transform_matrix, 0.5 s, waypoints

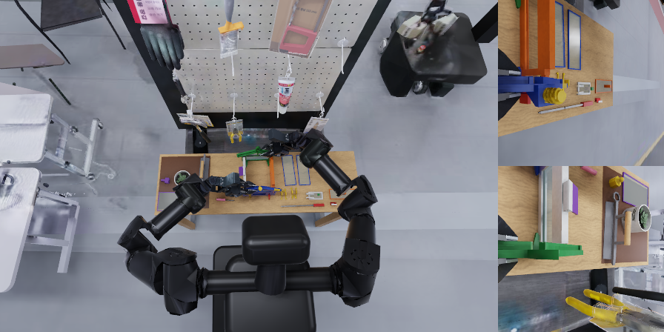R 521 -35 182, -1 70 -71, 100 1 0, 16. L 347 28 187, 0 -87 -50, -100 -1 1, 16. Camera 63 48 1354, 32 -1 -95, -3 -100 0
right matrix: -0.008 1.000 -0.011 0.521 0.710 0.013 0.704 -0.035 0.704 -0.002 -0.710 0.182; gripper: 0.016
left matrix: 0.012 -1.000 0.001 0.347 -0.501 -0.007 -0.866 0.028 0.865 0.010 -0.501 0.187; gripper: 0.016

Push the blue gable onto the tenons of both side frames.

right matrix: -0.013 1.000 -0.018 0.518 0.710 0.022 0.704 -0.036 0.704 -0.003 -0.710 0.178; gripper: 0.000
left matrix: 0.009 -1.000 0.003 0.361 -0.494 -0.007 -0.869 0.029 0.869 0.006 -0.494 0.187; gripper: 0.000
